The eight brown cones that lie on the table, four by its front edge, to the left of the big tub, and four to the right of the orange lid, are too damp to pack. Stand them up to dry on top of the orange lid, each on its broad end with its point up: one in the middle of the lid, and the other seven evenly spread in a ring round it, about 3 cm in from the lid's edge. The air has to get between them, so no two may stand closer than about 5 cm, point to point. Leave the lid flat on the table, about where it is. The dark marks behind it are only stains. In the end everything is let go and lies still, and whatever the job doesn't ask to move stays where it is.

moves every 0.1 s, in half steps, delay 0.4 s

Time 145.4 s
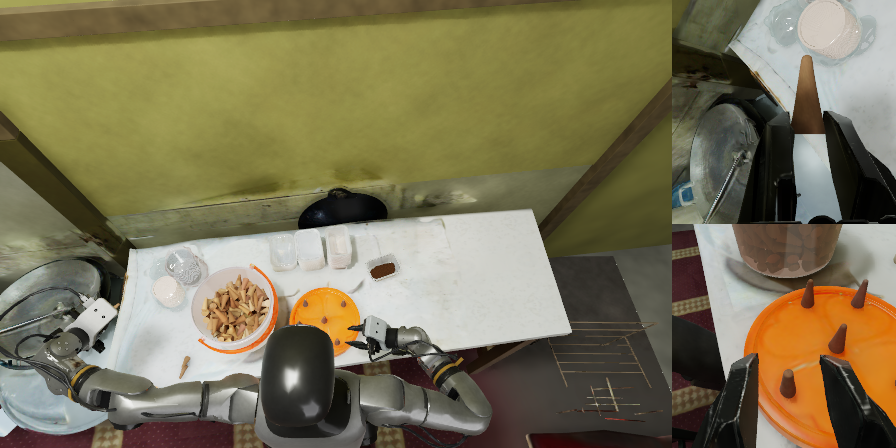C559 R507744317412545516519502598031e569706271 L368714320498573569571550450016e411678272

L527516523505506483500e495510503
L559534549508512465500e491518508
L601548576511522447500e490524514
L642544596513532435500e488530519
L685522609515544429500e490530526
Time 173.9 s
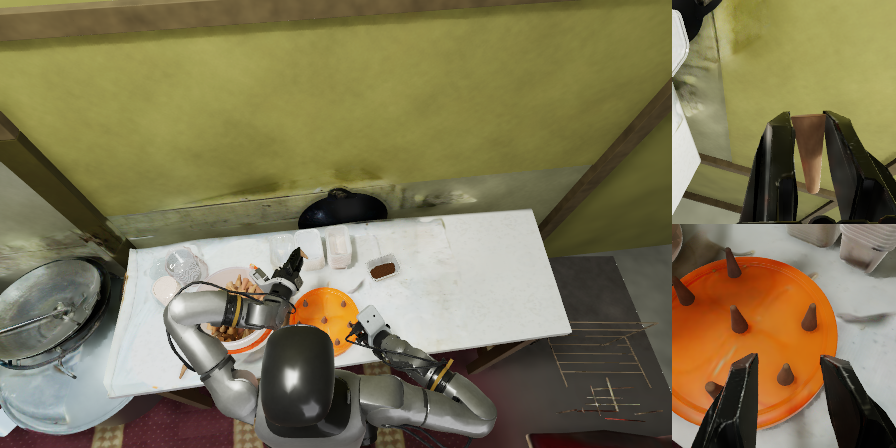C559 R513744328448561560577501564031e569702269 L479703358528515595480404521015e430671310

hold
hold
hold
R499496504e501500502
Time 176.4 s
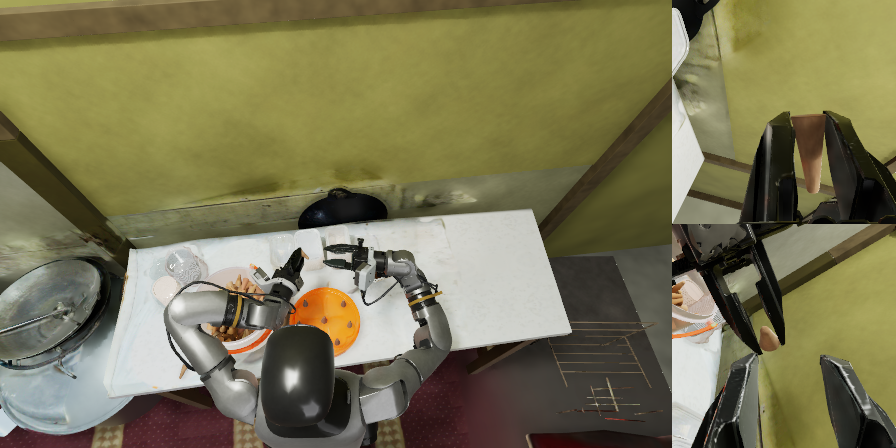C559 R492697350401504511501413549031e555709307 L480703357529515595482404521015e430671310

R496496501509496492500e491490510
R496490501
R496484501
R496482501
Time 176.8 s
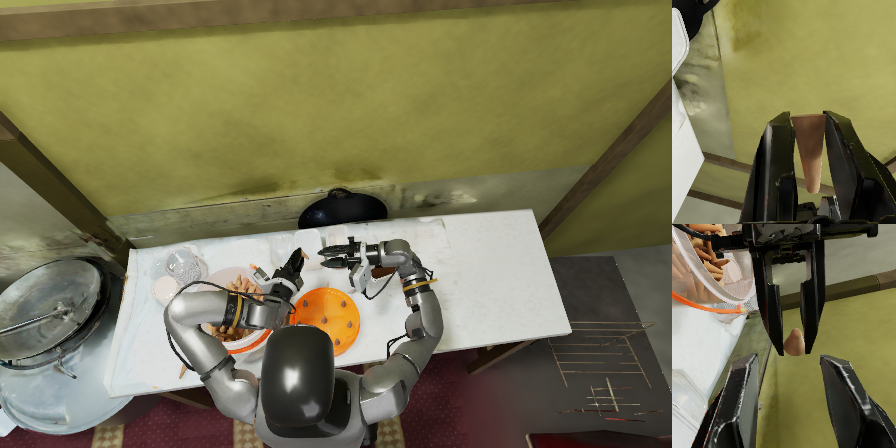C559 R490700350403523502479407529031e550705313 L480703357529515595482404521015e430671310

R496482501505498504500
R498486499
R498492499
R498494499
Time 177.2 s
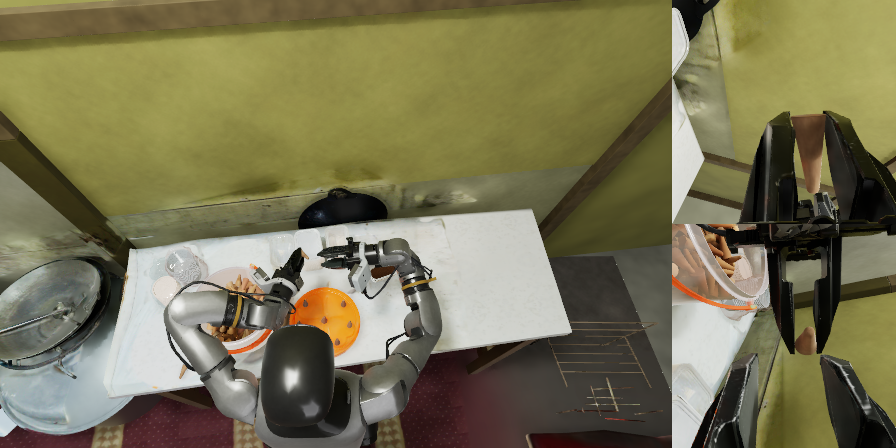C559 R490701350403526502475407528031e550704313 L480703357529515595482404521015e430671310

R498494499
hold
hold
hold
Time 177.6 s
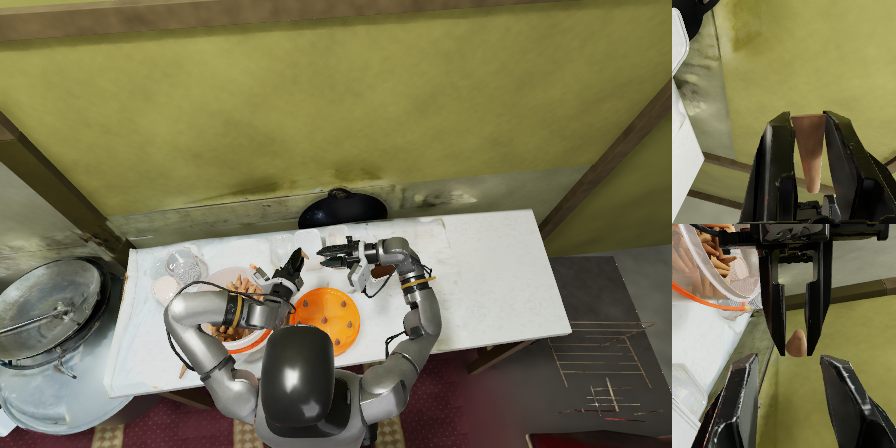C559 R490700350403525502476407526031e549704314 L480703357529515595482404521015e430671310

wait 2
R493500502502500501500
R487500502504498499500
R486502504505500497500
R488506507505500497500
R490506505505500497500
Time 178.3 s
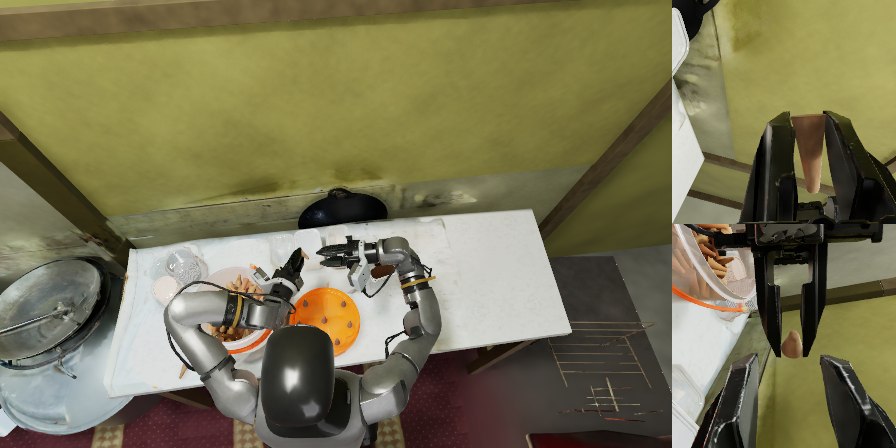C559 R490699350403525502477406526031e549704314 L480703357529515595482404521015e430671310

R493506504
R495506503503502497495
R493506502501502496495
R491506502501500496495
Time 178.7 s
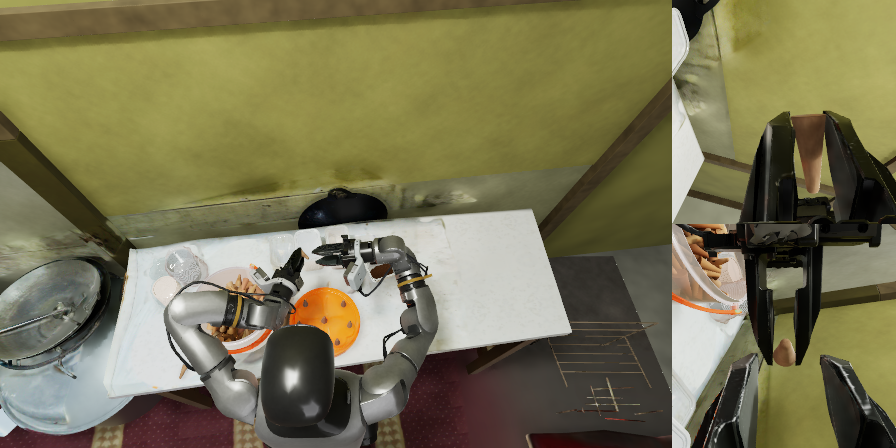C559 R487699350403524501477406523031e548704315 L480703357529515595482404521015e430671310

R491508502
R491508502
R493510502
R493508502
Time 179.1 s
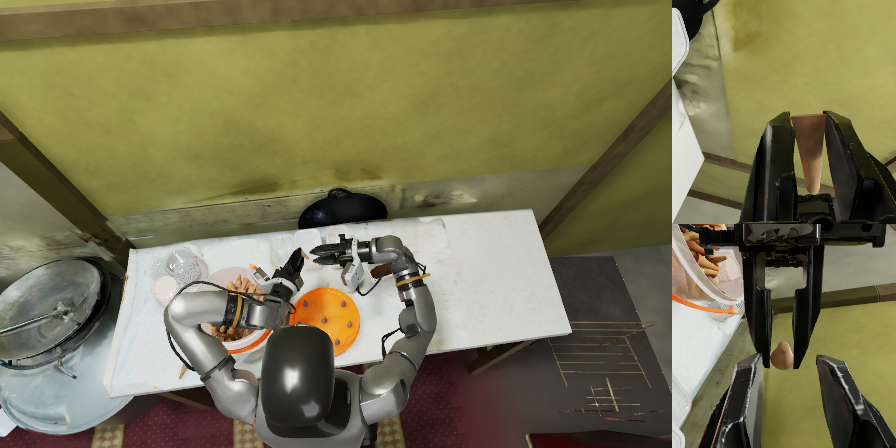C559 R485699351403524501477405522027e547704316 L480703357529515595482404521015e430671310

R491508502
R489508501
R490508499
R490510499
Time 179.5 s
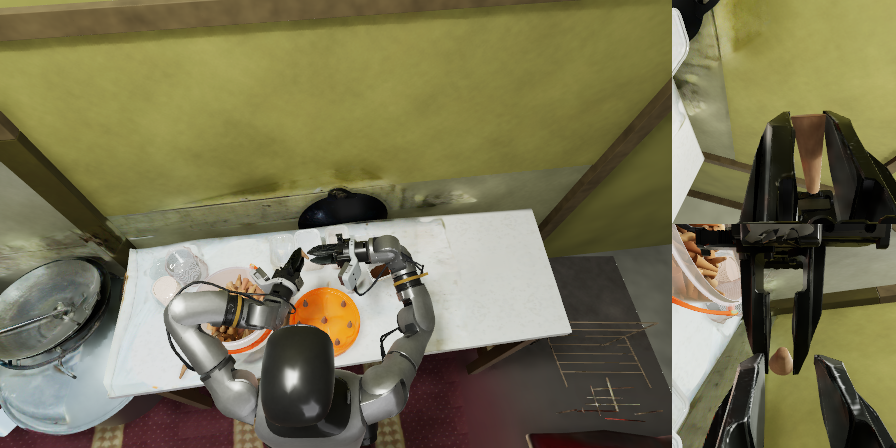C559 R484699351403524501477405522025e546704316 L480703357529515595482404521015e430671310

R490510499
R492510500
R496508501499500498495
R498508499501500498495
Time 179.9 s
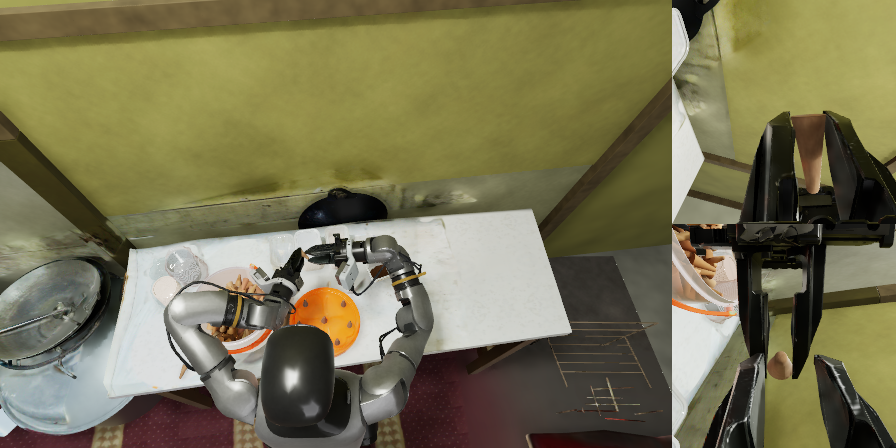C559 R482699351403524501477405522025e545704316 L480703357529515595482404521015e430671310

R500508500501500498495
R500508500501500496495
R500508500499502496495
R500508500499502498495
